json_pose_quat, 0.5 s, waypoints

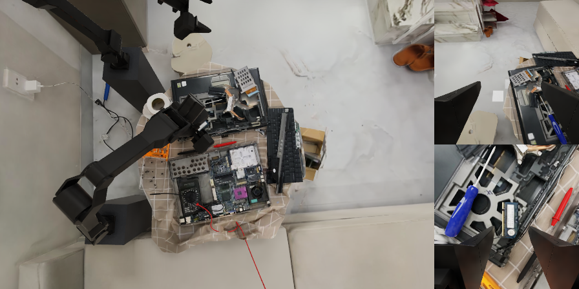R 316 37 62, 25 23 -94, 68 -73 0, 49. L 358 305 285, 75 -1 -66, -1 -100 0, 86. Camera 394 -145 849, 0 15 -99, 100 2 0
{"right": {"position": [0.316, 0.037, 0.062], "rotation": [0.062, -0.917, -0.359, -0.162], "gripper": 0.049}, "left": {"position": [0.358, 0.305, 0.285], "rotation": [0.003, 0.910, -0.003, 0.414], "gripper": 0.086}}

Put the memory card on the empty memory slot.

{"right": {"position": [0.320, 0.041, 0.033], "rotation": [0.059, -0.915, -0.364, -0.162]}}
